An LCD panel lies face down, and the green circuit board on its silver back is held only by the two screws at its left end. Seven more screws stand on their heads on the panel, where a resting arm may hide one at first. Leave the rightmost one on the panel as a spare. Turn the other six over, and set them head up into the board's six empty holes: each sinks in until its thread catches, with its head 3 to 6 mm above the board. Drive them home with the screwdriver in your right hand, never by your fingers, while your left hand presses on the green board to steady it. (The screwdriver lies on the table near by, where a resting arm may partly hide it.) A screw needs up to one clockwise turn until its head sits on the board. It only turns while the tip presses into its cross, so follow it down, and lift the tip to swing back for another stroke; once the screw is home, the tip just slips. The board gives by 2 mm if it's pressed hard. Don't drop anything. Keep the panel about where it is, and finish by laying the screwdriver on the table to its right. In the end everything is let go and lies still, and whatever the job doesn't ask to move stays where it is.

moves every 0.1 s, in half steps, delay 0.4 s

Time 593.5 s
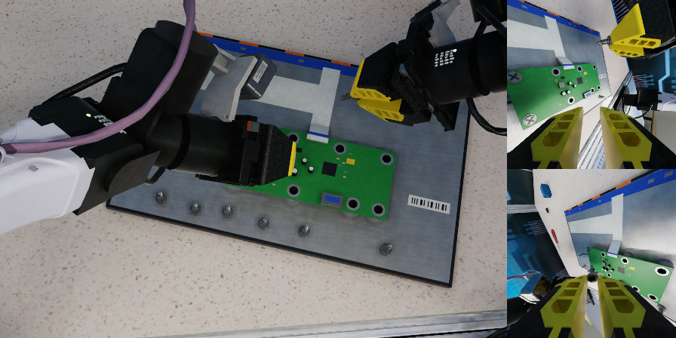C568 R534652333431571513566569471013 L516656314577563513563432462022

R536516477490508457490 L502560484513504550500
R530518483488510461490 L493556489512504547500
R526514484490508463490 L492546495512504543500
R521510488489508467490 L496540496510506539500
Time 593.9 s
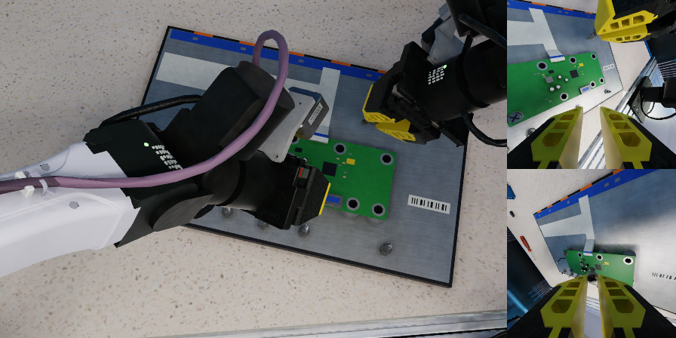C568 R540658329452587511581549466013 L523659307563576518572453449022

R519506488491508471490 L495538493509506535500
R519498490492506477490 L490532495505504529500
R517496488492506475490 L488532497505506531500
R515496489491506471490 L490532497507506535500
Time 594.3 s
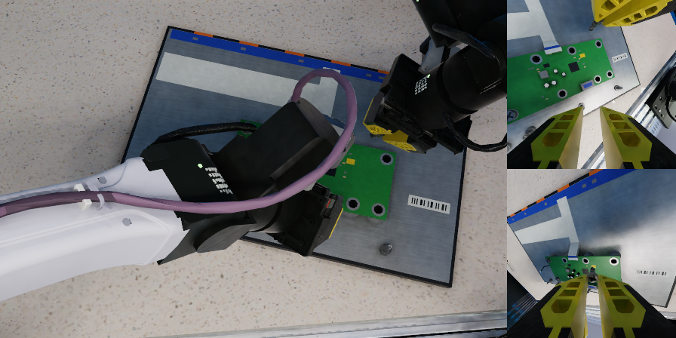C568 R542662327467594509586534462013 L524665304549584523578470444022

R513500487491506469490 L492534497508508537500
R515500487489508467490 L490538495508508539500
R519496486491506473490 L484532496505506533500
R519490488492506481490 L482526498501504526500
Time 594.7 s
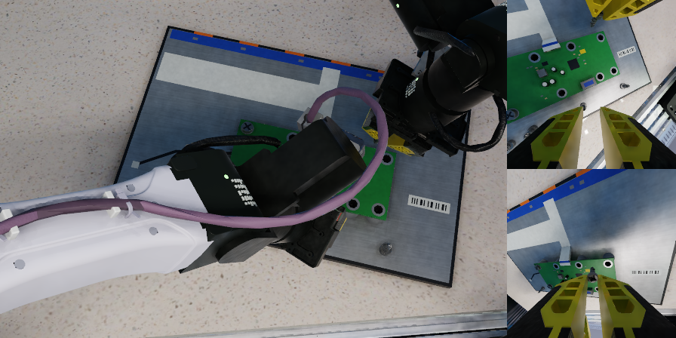C568 R543665327476597507588525459013 L525668304541587527579480442022

R519486486495504485490 L482520498500504520500
R517484486495502487490 L486518499498504518500
R515484485495500489490 L488518497498504516500
R513484485495500489490 L488518497498504516500
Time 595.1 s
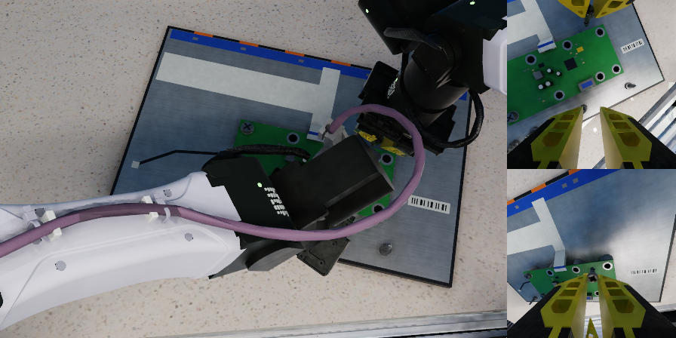C568 R542667328486599505589515457013 L526670303533589530579490440022

R513484485495500491490 L490518497496504516500
R513484485495500491490 L490518497496504516500
R513484485495500491490 L490518495496504516500
R513484485495500491490 L490518495496504516500
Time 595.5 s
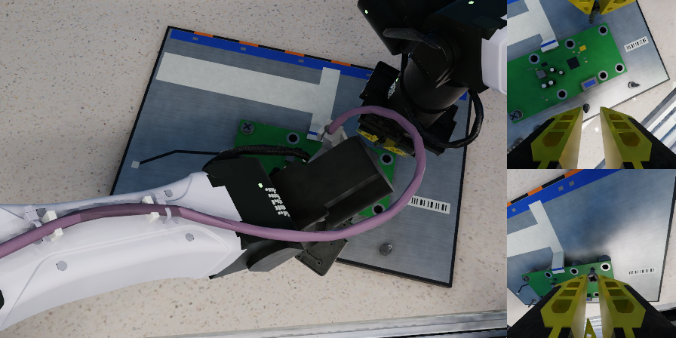C568 R543667328488599505589513456013 L525670304532590531579492440022

R513484485495500491490 L490518495496504516500
R511484487495500491490 L490518497497504514500
R509488489497500494490 L490518497497504514500
R507492491 L490518497497504514500
R507496491 L490518495497504514500
R505496490 L490518495497504514500
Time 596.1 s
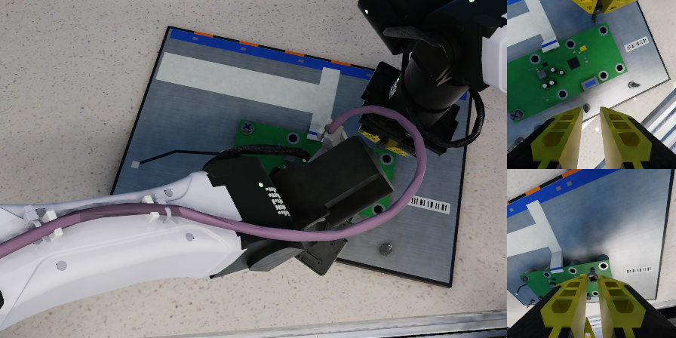C568 R544667327489599504589512456013 L525670304532590531579493440022

R505496492 L490518497497504514500
R505496492 L490518497497504514500
R505496492 L490518495497504514500
R505496492 L490518497497502514500
